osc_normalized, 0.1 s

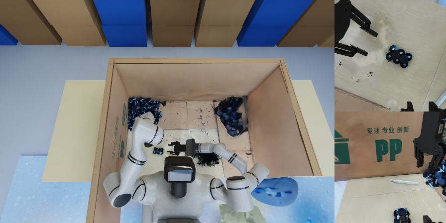R 227 17 122, 9 83 -55, 99 -11 0, 35. L 300 155 150, 0 1 -100, -37 93 1, 32. Camera 40 57 1237, 37 -2 -93, -1 -100 2

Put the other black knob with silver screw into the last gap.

done
